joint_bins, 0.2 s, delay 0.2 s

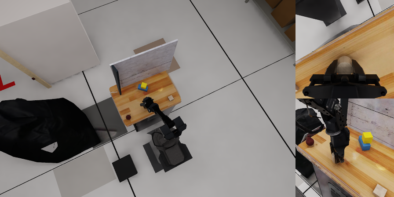R joints 5 -2 48 -4 42 39, 223 12 31, 0 0 -100, 50 87 0, 30. Camera -10 154 1151, 24 -14 -96, -44 -90 2

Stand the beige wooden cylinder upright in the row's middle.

128 131 129 128 124 129 0
